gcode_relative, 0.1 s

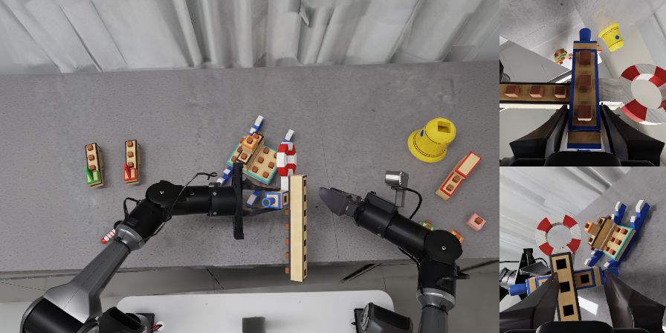R 251 -167 193, 62 74 -28, 25 -52 -81, 49. L 243 -52 194, 12 -96 -27, 89 -2 46, 31. Camera -6 -8 888, 42 1 -91, -2 -100 -2

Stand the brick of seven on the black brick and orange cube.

T1 G91 G1 X-1.3 Y5.6 Z0.3 A-2.0 B-2.6 C2.4 S49.9
T2 G91 G1 X0.4 Y3.8 Z4.7 A0.4 B-3.3 C-0.2 S0.0
